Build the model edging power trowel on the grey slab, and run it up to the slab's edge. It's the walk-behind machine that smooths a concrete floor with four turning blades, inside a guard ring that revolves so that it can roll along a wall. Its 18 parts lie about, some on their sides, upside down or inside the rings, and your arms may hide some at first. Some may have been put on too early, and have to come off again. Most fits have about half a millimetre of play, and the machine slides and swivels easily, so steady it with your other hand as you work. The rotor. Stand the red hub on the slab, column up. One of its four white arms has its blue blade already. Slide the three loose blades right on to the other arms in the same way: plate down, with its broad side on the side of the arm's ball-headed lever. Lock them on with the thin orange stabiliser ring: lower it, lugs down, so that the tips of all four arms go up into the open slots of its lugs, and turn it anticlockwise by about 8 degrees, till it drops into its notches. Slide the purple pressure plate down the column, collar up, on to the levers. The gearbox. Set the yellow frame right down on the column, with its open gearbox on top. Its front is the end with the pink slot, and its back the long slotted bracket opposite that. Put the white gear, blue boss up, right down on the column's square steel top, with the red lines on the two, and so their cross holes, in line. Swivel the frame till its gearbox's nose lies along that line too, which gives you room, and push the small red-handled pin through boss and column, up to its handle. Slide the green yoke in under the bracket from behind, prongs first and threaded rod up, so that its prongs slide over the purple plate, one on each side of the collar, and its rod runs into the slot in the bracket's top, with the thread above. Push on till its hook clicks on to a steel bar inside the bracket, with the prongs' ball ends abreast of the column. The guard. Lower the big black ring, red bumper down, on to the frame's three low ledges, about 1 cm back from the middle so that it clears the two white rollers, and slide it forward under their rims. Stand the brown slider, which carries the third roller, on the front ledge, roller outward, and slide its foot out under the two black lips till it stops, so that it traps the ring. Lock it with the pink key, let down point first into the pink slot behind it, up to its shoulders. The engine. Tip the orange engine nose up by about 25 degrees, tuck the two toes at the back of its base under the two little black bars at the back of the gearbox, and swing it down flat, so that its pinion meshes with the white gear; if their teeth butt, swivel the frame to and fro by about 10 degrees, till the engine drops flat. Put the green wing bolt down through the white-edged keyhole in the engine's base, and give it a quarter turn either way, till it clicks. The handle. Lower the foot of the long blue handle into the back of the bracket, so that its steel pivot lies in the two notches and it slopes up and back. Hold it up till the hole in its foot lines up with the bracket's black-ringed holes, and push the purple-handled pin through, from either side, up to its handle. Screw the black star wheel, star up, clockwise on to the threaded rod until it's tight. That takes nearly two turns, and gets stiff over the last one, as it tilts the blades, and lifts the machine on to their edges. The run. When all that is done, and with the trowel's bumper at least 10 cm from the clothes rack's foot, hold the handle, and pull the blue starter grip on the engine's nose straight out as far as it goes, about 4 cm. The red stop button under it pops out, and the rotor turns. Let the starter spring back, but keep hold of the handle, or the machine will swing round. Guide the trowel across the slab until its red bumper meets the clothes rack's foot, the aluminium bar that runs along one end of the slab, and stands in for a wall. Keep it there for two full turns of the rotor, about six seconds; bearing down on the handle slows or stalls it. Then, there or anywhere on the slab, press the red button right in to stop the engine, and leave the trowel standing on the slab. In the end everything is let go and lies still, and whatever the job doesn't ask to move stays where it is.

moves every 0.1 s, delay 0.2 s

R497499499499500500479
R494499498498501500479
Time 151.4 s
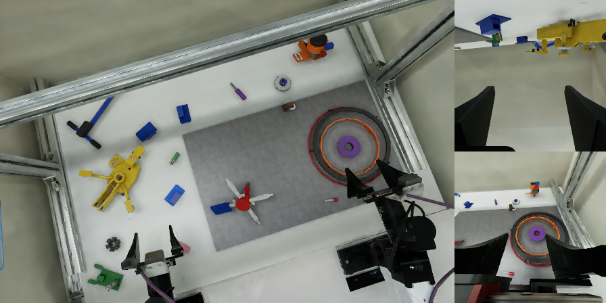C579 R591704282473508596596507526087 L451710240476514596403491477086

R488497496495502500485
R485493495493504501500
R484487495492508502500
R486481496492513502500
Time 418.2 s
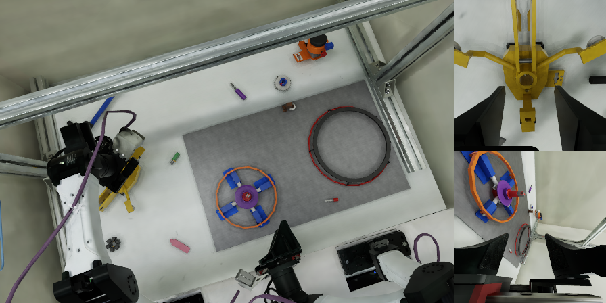C579 R532705241466528589503405531086 L421718277507598517420495560061

L500501498
hold
hold
hold
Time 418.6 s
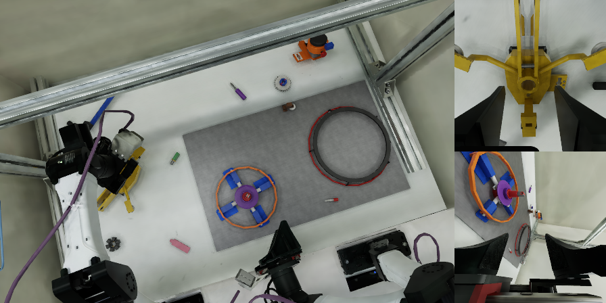C579 R532705241466528589503405531086 L420719276509599515419498559061

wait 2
L501506502
L503512503
L503511503
L503515502
L502516501
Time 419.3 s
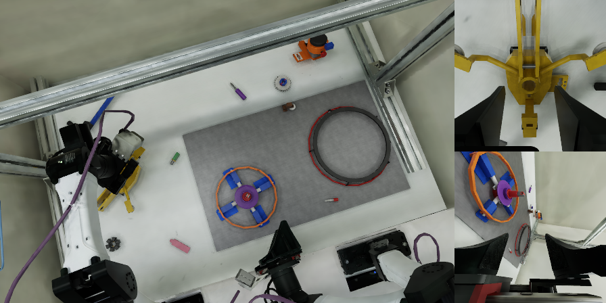C579 R532705241466528589503405531086 L421720276509599514419499559061

L503517501
L503517502
L503514502
L504513503
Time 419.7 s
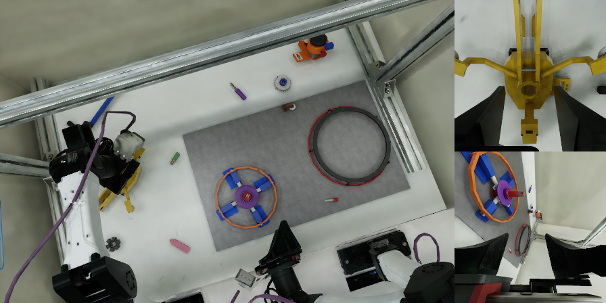C579 R532705241466528589503405531086 L421723276509599514419499559061

L504513502
L505514502
L505512501
L505510501
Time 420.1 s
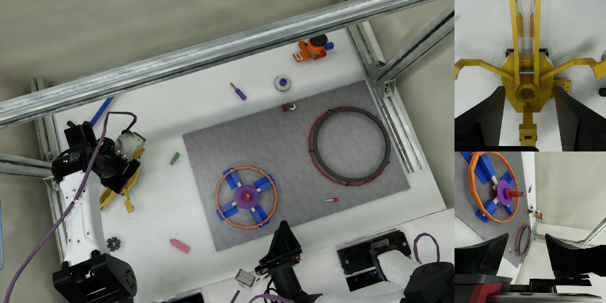C579 R532705241466528589503405531086 L420725276509599514419499559061

L505507501
L505506501
L505506500
L505506500
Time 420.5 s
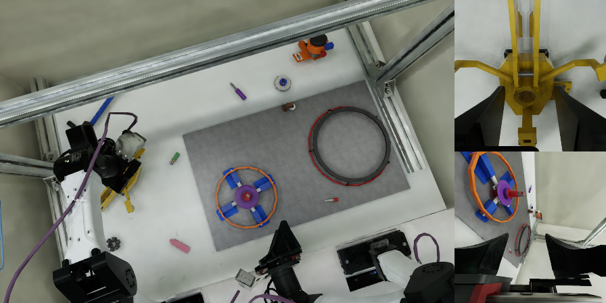C579 R532705241466528589503405531086 L420727277509599515419499559061

L504505500
L502503500
hold
hold
